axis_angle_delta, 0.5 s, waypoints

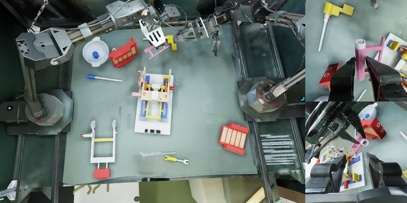R 238 -103 178, -19 89 -42, 75 -14 -64, 33. L 238 -13 142, 5 -23 -97, -92 -39 5, 17. Camera -204 20 861, 26 -1 -97, -6 -100 -1

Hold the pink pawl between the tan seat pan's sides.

right position: 0.0 0.0 0.1; rotation: 0.87 0.01 0.49 0.3; gripper: 3.4
left position: -0.8 -1.9 1.4; rotation: -0.41 -0.35 -0.84 9.4; gripper: 0.0
